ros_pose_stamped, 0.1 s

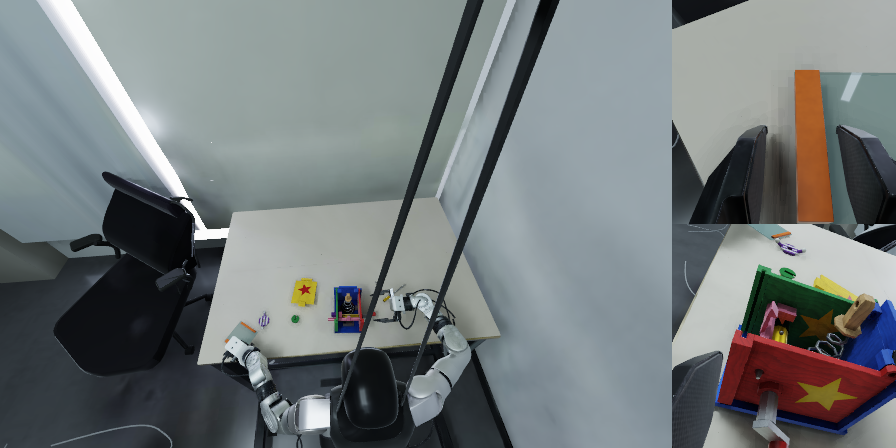R 312 -84 146, 10 95 -29, 94 1 34, 79. L 265 458 17, 50 71 -50, 82 -57 0, 34. Camera -77 75 1094, 65 -4 -76, -9 -100 -2
right_pose: {position: {x: 0.3121, y: -0.0840, z: 0.1455}, orientation: {x: -0.490, y: -0.636, z: -0.506, w: 0.314}}
right_gripper: {position: 0.0787}
left_pose: {position: {x: 0.2651, y: 0.4578, z: 0.0170}, orientation: {x: -0.768, y: -0.402, z: -0.443, w: 0.229}}
left_gripper: {position: 0.0336}

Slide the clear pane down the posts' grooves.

right_pose: {position: {x: 0.3122, y: -0.0840, z: 0.1455}, orientation: {x: -0.491, y: -0.636, z: -0.506, w: 0.314}}
right_gripper: {position: 0.0786}
left_pose: {position: {x: 0.2666, y: 0.4590, z: 0.0149}, orientation: {x: -0.769, y: -0.397, z: -0.445, w: 0.229}}
left_gripper: {position: 0.0281}
